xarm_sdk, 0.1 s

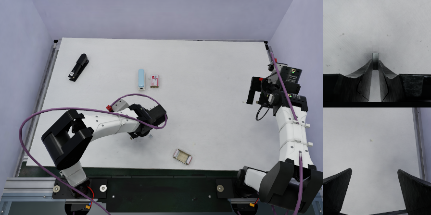R 301 -386 178, 67 -13 -73, -19 -98 0, 94. L 239 122 47, 51 40 -77, 72 -68 12, 12. Camera -175 12 948, 49 -1 -87, 0 -100 1
right.set_servo_cartesian([300.9, -385.9, 177.8, -179.9, -43.3, -10.8])
right.set_gripper_position(850)
left.set_servo_cartesian([239.2, 122.2, 46.6, 170.9, -39.2, 52.2])
left.set_gripper_position(104)

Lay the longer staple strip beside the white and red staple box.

right.set_servo_cartesian([300.8, -385.8, 177.7, -179.8, -43.3, -10.9])
left.set_servo_cartesian([283.6, 95.6, 72.8, 167.5, -38.9, 47.1])
left.set_gripper_position(43)
